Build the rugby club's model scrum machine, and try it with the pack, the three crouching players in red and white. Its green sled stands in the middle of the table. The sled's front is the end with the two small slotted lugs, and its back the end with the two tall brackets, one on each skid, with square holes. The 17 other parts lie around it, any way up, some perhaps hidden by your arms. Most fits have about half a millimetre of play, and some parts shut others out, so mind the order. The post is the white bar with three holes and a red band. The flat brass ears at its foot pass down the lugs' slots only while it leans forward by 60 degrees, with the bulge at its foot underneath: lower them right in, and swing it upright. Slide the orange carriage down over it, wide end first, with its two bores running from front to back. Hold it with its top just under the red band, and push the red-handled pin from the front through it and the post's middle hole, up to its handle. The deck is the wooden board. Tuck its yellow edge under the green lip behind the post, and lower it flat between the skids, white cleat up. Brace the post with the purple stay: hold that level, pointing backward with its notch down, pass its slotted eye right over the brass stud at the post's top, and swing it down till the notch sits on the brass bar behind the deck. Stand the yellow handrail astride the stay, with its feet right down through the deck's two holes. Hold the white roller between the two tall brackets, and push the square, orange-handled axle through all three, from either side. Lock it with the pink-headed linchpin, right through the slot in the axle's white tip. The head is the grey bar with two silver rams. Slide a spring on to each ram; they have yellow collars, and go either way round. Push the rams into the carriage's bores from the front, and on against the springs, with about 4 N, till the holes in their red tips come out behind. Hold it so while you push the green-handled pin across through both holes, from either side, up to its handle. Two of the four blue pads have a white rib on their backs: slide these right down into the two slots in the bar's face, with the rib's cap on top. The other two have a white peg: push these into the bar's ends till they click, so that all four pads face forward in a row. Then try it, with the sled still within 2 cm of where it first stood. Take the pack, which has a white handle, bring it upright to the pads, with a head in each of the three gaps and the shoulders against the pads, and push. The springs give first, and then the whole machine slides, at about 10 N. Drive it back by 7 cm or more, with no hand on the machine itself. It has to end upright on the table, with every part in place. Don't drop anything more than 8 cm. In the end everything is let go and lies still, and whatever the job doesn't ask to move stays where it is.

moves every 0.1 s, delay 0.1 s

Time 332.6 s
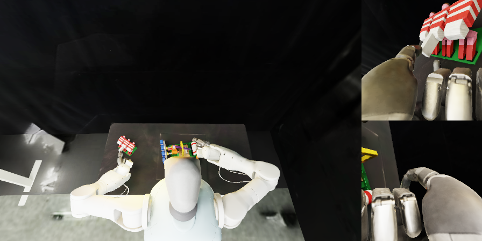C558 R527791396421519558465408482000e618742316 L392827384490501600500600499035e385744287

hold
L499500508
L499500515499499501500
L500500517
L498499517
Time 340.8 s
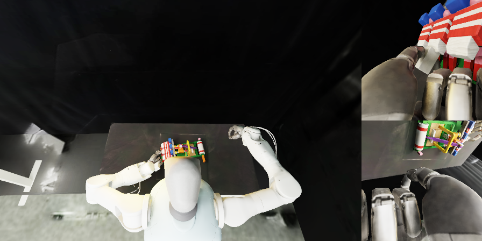C558 R589783396456590500462481409000e629729296 L468827387563503577496600499024e394755304

L509499500
L510500500
L510500500
L510499500
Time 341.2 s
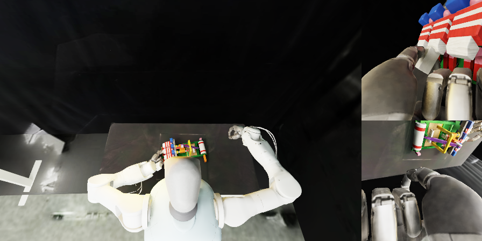C558 R589783396456590500462481409000e629729296 L470827388563503577496600499024e395756305

L509499501
L510500501
L510500501
L509499500
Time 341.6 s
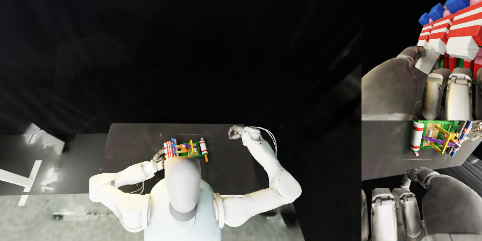C558 R589783396456590500462481409000e629729296 L473827388563503577496600499024e396757306

L508499500
L507500500
L507500500
L506500500
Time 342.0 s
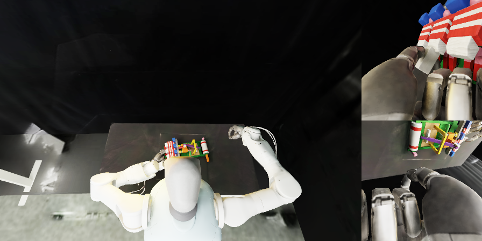C558 R589783396456590500462481409000e629729296 L475827388563503577496600499024e397758307

L505499500
L504499499
L503500499
L503500499
L503499499
L503499499
L503500499
L503500500
L503499500
L503499499
L503500499
L503500499
L503499499
L497499498
L490500497
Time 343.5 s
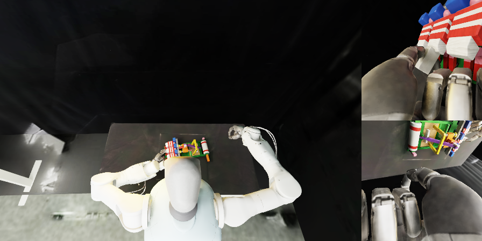C558 R589783396456590500462481409000e629729296 L476827389563503577496600499024e398758307

L487500498
L489499498
L495499498
hold
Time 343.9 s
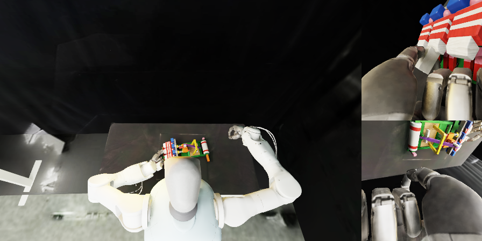C558 R589783396456590500462481409000e629729296 L471827387564503577497600499024e395756305

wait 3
L500501500
L500502500
hold
hold
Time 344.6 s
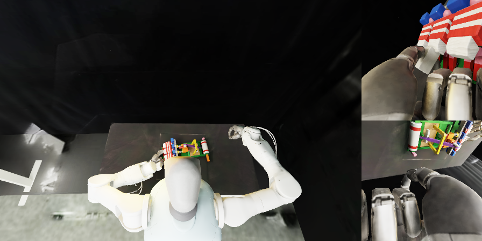C558 R589783396456590500462481409000e629729296 L471827387564503577497600499024e395756305

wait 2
L500500500500500500515
L500500500500500500515
L500501500500500500514
hold
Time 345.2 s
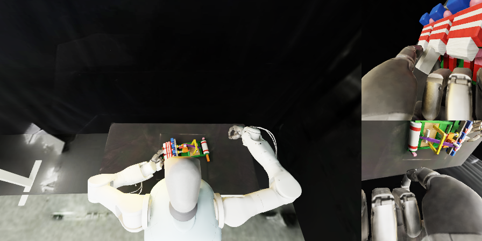C558 R589783396456590500462481409000e629729296 L471827387564502577497600499032e395756305

hold
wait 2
L490499496
L480498492
L476498491
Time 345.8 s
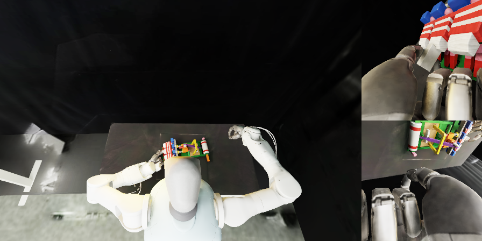C558 R589783396456590500462481409000e629729296 L468827386564502577497600499033e394755303

L477498490
L479498491
L481498493
L489499496
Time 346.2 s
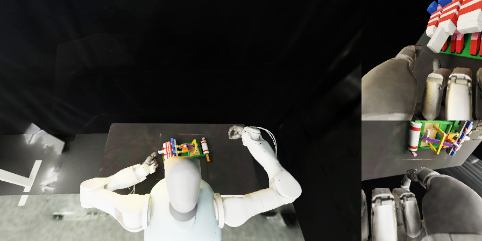C558 R589783396456590500462481409000e629729296 L459826382564502577497600499033e390751298

L497500499
hold
hold
R489510503498499508500
R479521507496498516500
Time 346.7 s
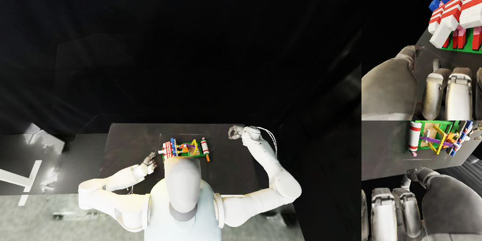C558 R589783396453588499463479409000e629729298 L457826382564502577497600499033e389749296

R469531510494497524500
R461537512494496529500
R456539511494496529500
R455539511493496529500
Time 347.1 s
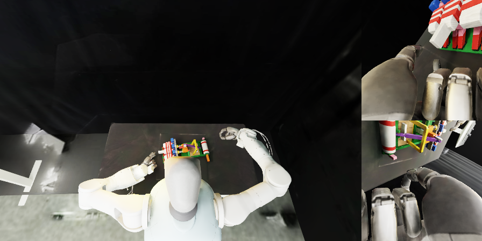C558 R575797401424564490479461410000e623735309 L457826382564502577497600499033e389749296

R451537509493496529500
R447535507494496528500
R450529504495496522500
R452523501496497517500
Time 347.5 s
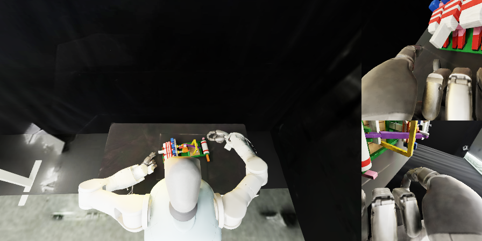C558 R555812406405527482503450414000e608750324 L457826382564502577497600499033e389749296

R463513500498499510500
R473506498499499504500
R489501500
R497501499e500506497
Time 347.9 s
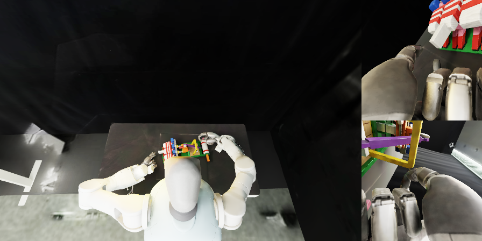C558 R541816406403513479511448415000e598759329 L457826382564502577497600499033e389749296

Re501505497
hold
hold
R492499499
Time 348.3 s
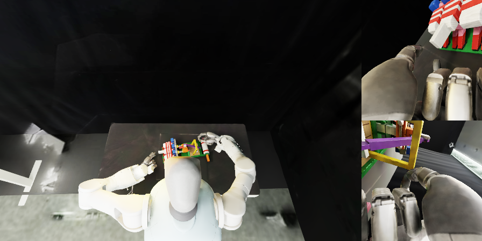C558 R541817405403513479511448415000e598760328 L457826382564502577497600499033e389750296

R483499498
R487500499
R492500499
R493500499
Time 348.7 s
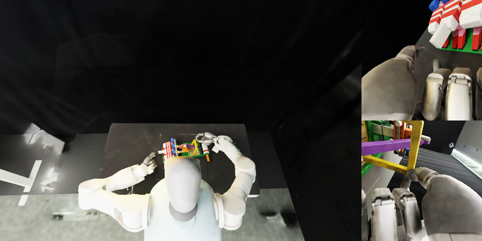C558 R536817405403513479511448415000e598760328 L457826382564502577497600499033e389750296

R494500500
R494500500
R494500499e501506496
R494500499e501507495
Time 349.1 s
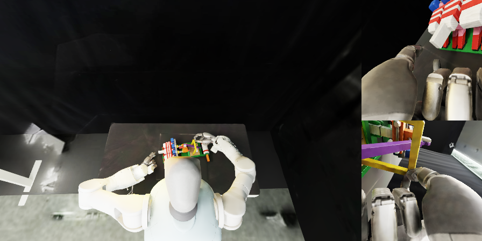C558 R533816405403513479511448415000e598760328 L457826382564502577497600499033e389750296

R495501498
R497500499
R500501500
hold
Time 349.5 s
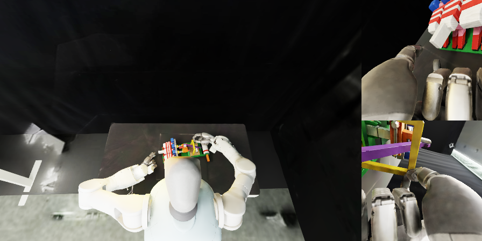C558 R531816404403513479511448415000e598762327 L457826382564502577497600499033e389750296

hold
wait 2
R498500500
R497500500
R500500500
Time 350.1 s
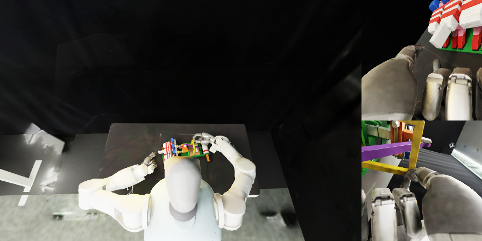C558 R531816404403513479511448415000e598762327 L457826382564502577497600499033e389750296

R502500500
R510500502
R518500503
R518500503
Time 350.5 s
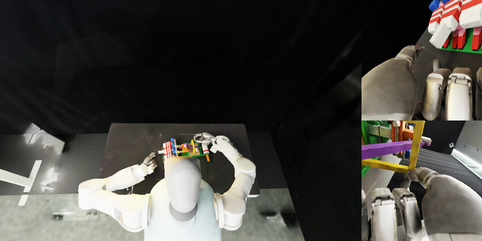C558 R533816405403513479511448415000e598762327 L457826382564502577497600499033e389750296

R516500503
R508500501
R501500500
hold
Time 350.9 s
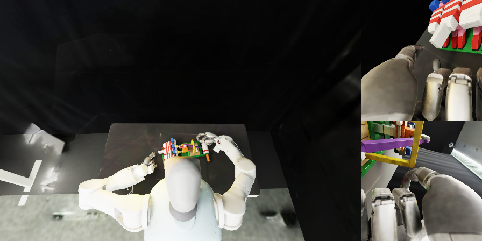C558 R538817405403513479511448415000e598761327 L457826382564502577497600499033e389750296

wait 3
R510488500499500500540
R519476500499500500540
R525470501500501500532
R525469499500500500514
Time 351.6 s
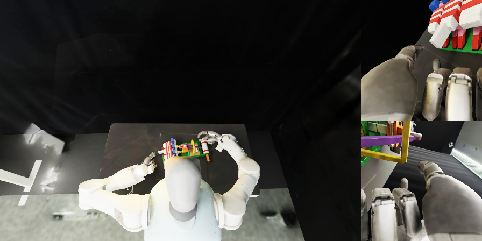C558 R543810405403513479511447416039e603758325 L457826382564502577497600499033e389750296

R523473500500500500505
R520476500
R511487500
R503497500
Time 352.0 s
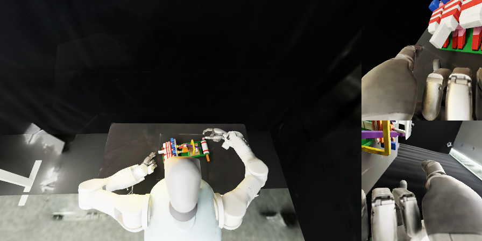C558 R552799405403513479512447416048e610752322 L457826382564502577497600499033e389750296

hold
hold
hold
hold
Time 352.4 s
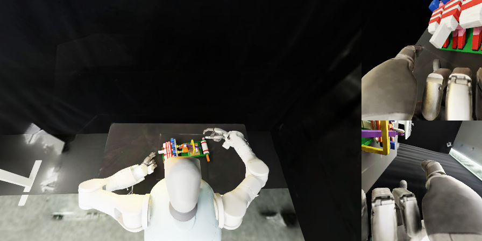C558 R552799405403513479512448416048e610752322 L457826382564502577497600499033e389750296

hold
hold
hold
hold
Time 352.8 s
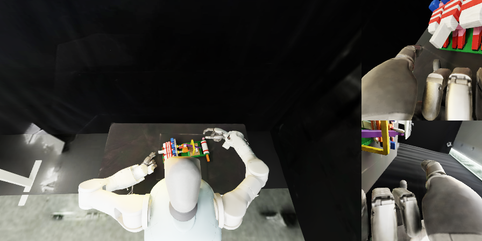C558 R552799405403513479512447416048e610752322 L457826382564502577497600499033e389750296

hold
hold
hold
hold
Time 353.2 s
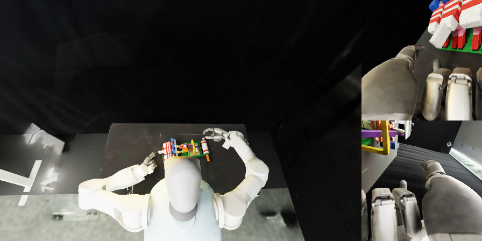C558 R552799405403513479512447416048e610752322 L457826382564502577497600499033e389750296

hold
hold
hold
hold
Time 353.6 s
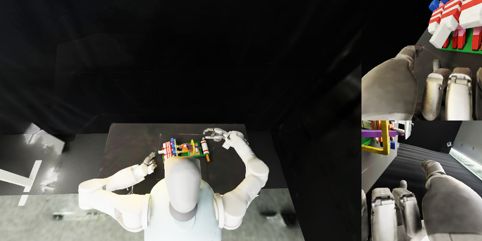C558 R552799405403513479512447416048e610752322 L457826382564502577497600499033e389750296

done
